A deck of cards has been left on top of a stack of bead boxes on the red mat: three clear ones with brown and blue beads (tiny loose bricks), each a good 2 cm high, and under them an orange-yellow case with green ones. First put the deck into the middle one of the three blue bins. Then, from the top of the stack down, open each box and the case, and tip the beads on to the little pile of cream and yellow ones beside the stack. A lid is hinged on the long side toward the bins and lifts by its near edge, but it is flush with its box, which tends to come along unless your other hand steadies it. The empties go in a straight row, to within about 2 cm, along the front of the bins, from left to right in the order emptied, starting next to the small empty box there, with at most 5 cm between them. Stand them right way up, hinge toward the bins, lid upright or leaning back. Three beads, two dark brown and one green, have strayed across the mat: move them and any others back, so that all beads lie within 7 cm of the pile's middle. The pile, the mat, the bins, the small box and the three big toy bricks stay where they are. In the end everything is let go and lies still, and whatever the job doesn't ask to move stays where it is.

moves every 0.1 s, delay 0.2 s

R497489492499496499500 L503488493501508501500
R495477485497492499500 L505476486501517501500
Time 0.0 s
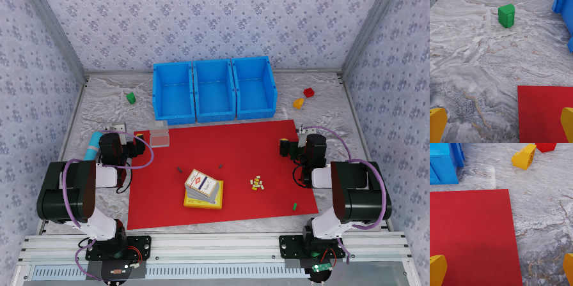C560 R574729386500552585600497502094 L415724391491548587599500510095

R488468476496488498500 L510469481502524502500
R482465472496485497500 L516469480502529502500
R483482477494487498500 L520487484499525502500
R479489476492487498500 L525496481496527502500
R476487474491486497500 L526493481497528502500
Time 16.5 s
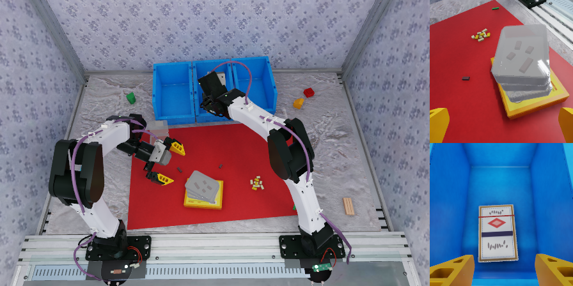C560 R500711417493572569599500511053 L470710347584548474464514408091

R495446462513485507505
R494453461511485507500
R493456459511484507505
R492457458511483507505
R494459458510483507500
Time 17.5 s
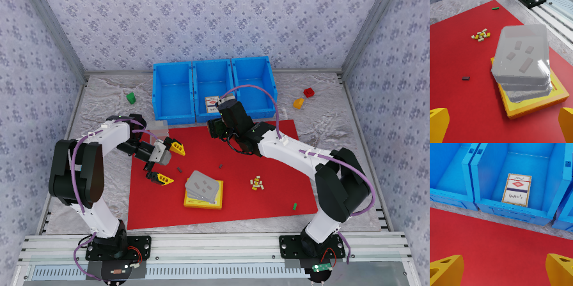C560 R504700385467563570592506538066 L470710347584548474464514408091

R495470456510483507500
R496472455509483508505
R496474455509483508505
R496476456509484507500
R496478455509483507505
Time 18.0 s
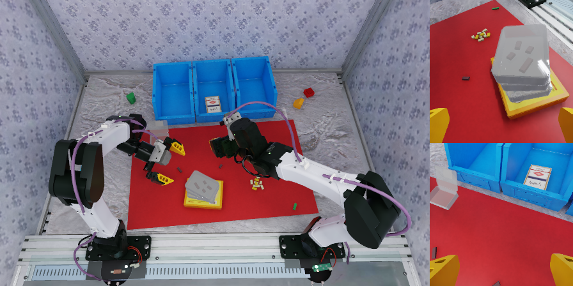C560 R505699368454559566585508552075 L470710347584548474464514408091

R496480454509483507505
R497482455509484507500
R496484455509484507505
R496487455509484508505
R496489457508485507500
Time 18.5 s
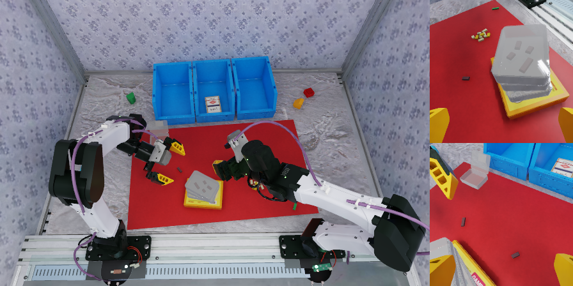C560 R506699351441554559575509566082 L470710347584548474464514408091

R494493458508484508505
R492495461508485508505
R492498465508486508500
R492491475508489507500
R489490486508491508505 L505500495500502500500
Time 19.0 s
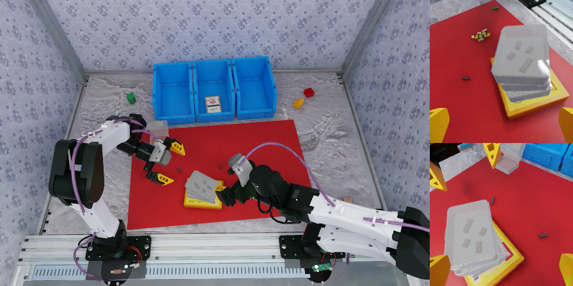C560 R505707333429551548561510579088 L470710347584548474464514408091

R487489493508492509505 L509500491500504500500
R486493494507492508500 L511500489501506500500
R486494494506492507500 L512500488500506500500
R485491494506491507500 L509500489500505501500
R486489494507492507500 L507500491500504501500
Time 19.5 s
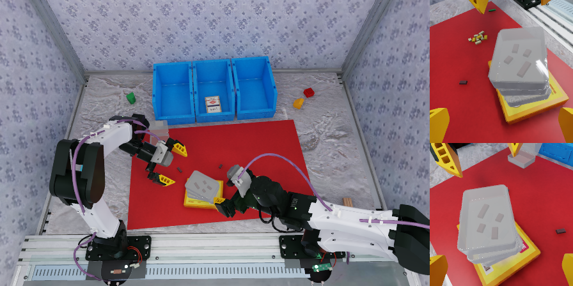C560 R503711331426549546557509582093 L473710345583548471460514410091

R487489494506492507500 L507500491500504500500
R488489494506492507500 L507499491500504500500
R488489494506492507500 L507499491500504500500
R489488494506493506500 L506499492500504500500
R491486495506494506500 L504499494
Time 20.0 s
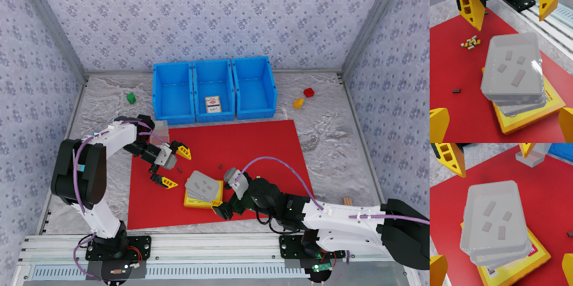C560 R501713330423547543553510584093 L475710343581549467456514411091

R493484496505495505500 L503499495
R494484496505495505500 L502499496
R494486496505495504500 L502500496
R494486496505496504500 L501499497
R495487496504497504500 L500499497
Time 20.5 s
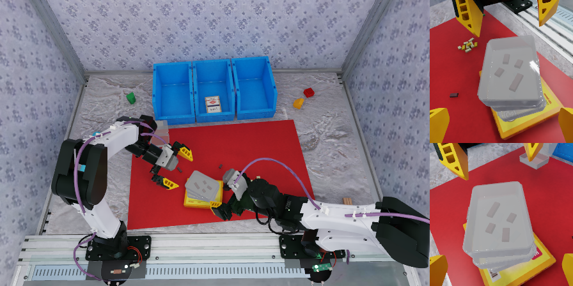C560 R500713330421545542551509586093 L476710342580549466454514412091

R497489497503498503500 L500499498
R499491499502499503500
R499494500
R500498500
hold
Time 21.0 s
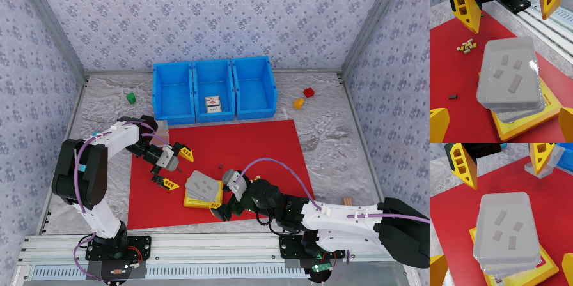C560 R499710329418540541548508587093 L476710341580549466454515413091

hold
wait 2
R496506503500501499500 L504506496499501500500
R491511506501501498500 L509513494499503500500
R487516510503501497500 L516517490499503500495
R485518512504501497500 L520520489499501500495
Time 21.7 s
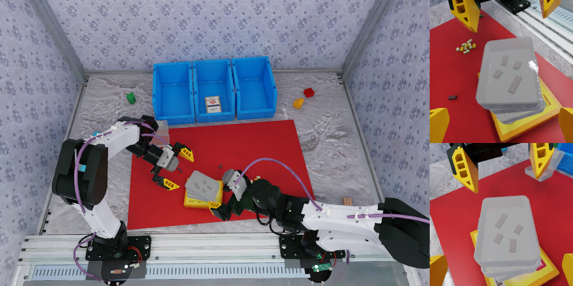C560 R497712330419541541548507587093 L477710340579549463451515414090

R487511513505501499500 L521518491499499500495
R490506513504501501500 L522512495500497500495
R493500512504502502500 L517504502502496499495
R496500510503502502500 L511500505503495498495
R498500509502502501500 L506498508503495497495
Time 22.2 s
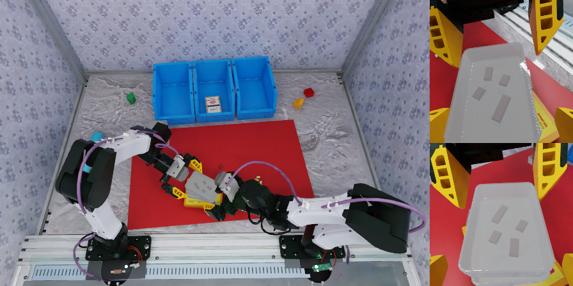C560 R494718331419543541547504588093 L484716334576550459447511416083

R499501508 L504498507502496497495
R500503506 L503498505502497498495
R501504505 L503498504502498498495
R501505505 L502498503502498498495
R501505505 L502498503501499498495
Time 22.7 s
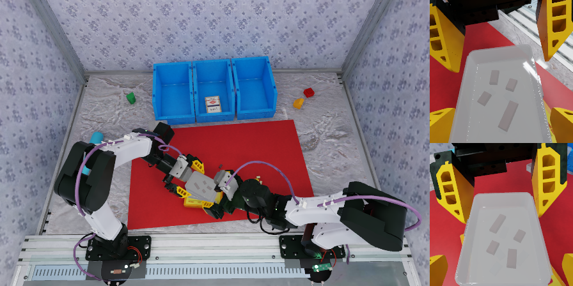C560 R493716332419540542547503588093 L485716335578550462450512414076

R500504504 L501498501501500498495
R500502503 L501498501500500498495
R499499503 L501498500500500498495
R499498502 L501499500500500499495
R499498501 L500499500500500499495
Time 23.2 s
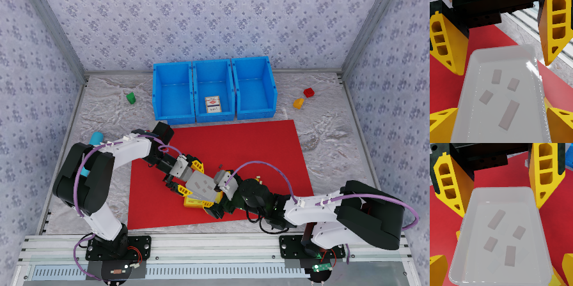C560 R494718333420542543548503588093 L485716336579550463451514414069

R498498501 L500499499499500499495
R498498501 L500499499499500500495
R498498500 L500500499500500500495
R501498505499500502500 L499500500500500500509
R504499511498500503500
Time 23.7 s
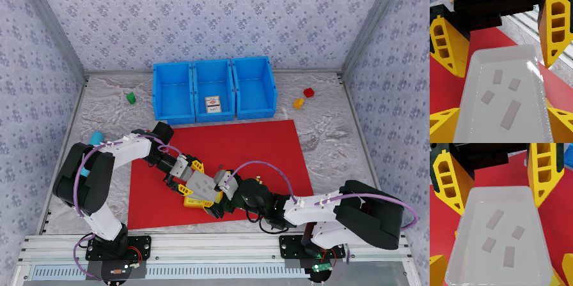C560 R494719333420542543548503588093 L485716336579549463451514414067

R507500515496500503500
R507502514494499504500
R508501513496500503500 L499500498
R508501513497502501500 L498501497
R507499511498504501500 L497501496498501502500
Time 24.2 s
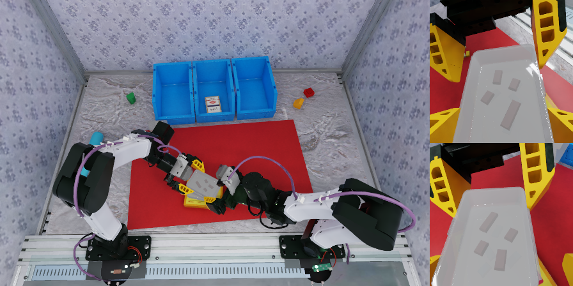C560 R495718336417541537545509589093 L486715337580548464452517414067

R506498510498505500500 L497502496498501503500
R506495510497506501500 L497502496498501503500
R506493510495506501500 L497502496498501503500
R507490511495507502500 L497502497
R508487512495508502500 L498503498
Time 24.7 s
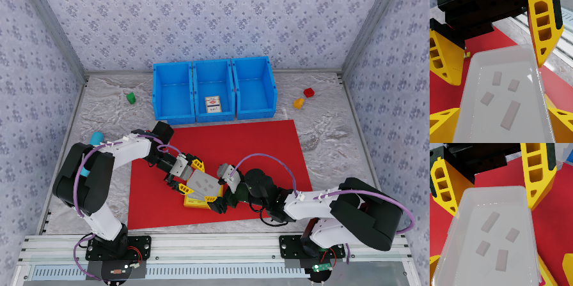C560 R494718336415540533541512590093 L486715336580548464452515414067

R508485513496508502500 L498503498
R508483513497508501500 L498504499
R508480513502509498500 L499504499
R508477513507509496500 L500503500
R510476515513509492500 L500502501
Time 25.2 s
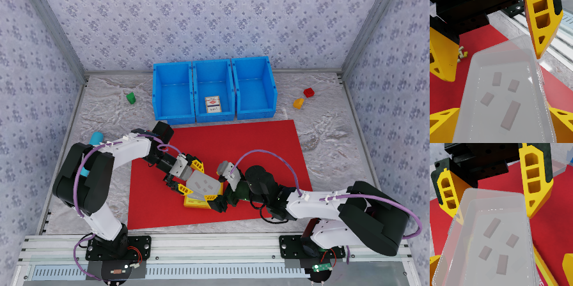C560 R494714336414540531540515590093 L485715335579548463451514414067

R510476516518509489500 L501502502
R512480518518508488500 L501502503
R513483518516507489500 L502502503
R513487517513507491500 L502501503
R514490518511508493500 L502501503
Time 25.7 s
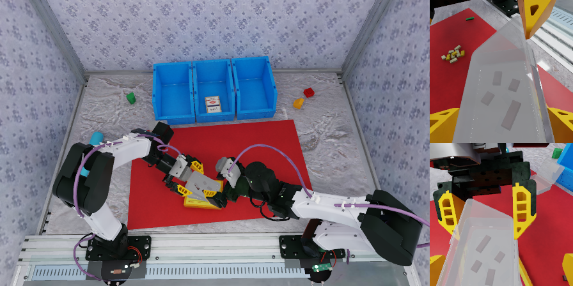C560 R495706338417540539542498591093 L485715335579549462450513414068

R515491519509508494500 L502501503
R516492521507509495500 L502501503
R516493521506509495500 L501501502
R516495521505509496500
R516497520504508496500 L501501500500500499509
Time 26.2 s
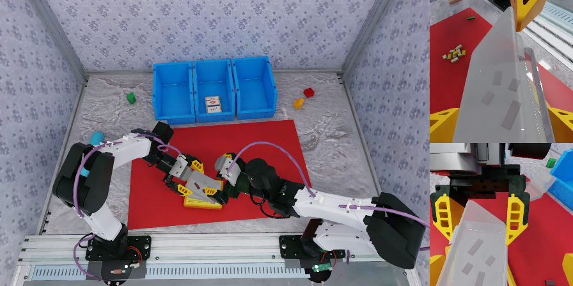C560 R495703340418539542541489591093 L485715336579549463451514414068

R516498518503508496500
R515500515502508496500
R512503510501507496500
R512504508501507496500
R512504508501506496500
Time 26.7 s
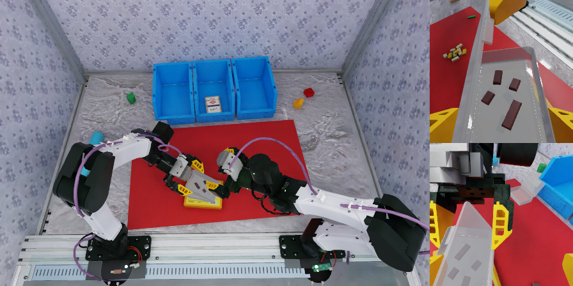C560 R497701344419538544542486590093 L485716336579549463451513414069

R512504508501506496500
R511505507500506496500
R508507504499505496500
R505507501498503496500
R502505499
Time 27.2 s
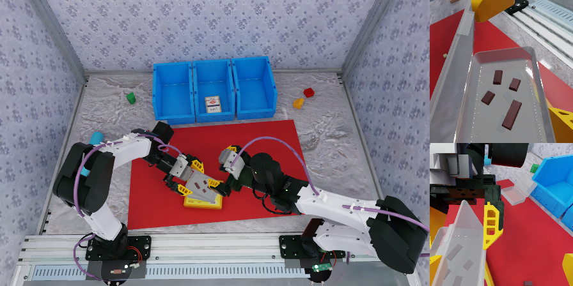C560 R500701346423539550547484586093 L485716336579549463451514414069

R499501497
R496497497500497502500
R495495496500497503500
R495494497500497503500
R495494497500497503500
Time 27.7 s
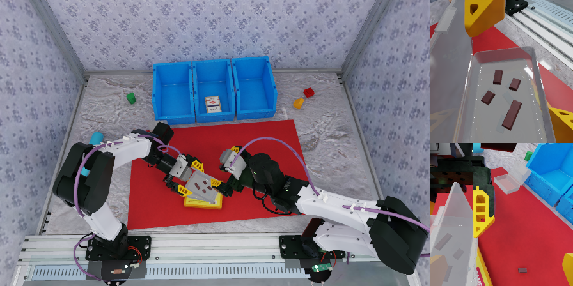C560 R501703347425543551549483586093 L485716335579549463451514414069

R495495497501497503500
R496495498501498503500
R496495498501498503500
R496495498501498502500
R497496499
R498497499
R498497500
hold
